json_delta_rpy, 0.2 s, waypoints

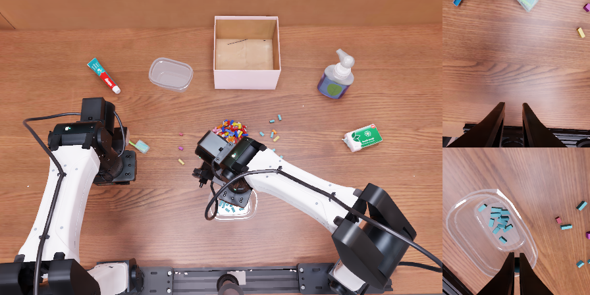R 207 -9 85, 0 1 -100, 93 -37 0, 4. L 231 260 140, 0 -1 -100, 4 -100 1, 19. Camera 24 31 909, 34 0 -94, -2 -100 0

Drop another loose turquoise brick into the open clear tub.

{"right": {"position": {"x": -12.6, "y": -3.3, "z": -16.0}, "rotation": {"roll": -1.4, "pitch": 0.6, "yaw": -4.0}, "grip": 0.03}, "left": {"position": {"x": 0.1, "y": 0.0, "z": 0.1}, "rotation": {"roll": 0.0, "pitch": -0.1, "yaw": 0.0}, "grip": 0.21}}
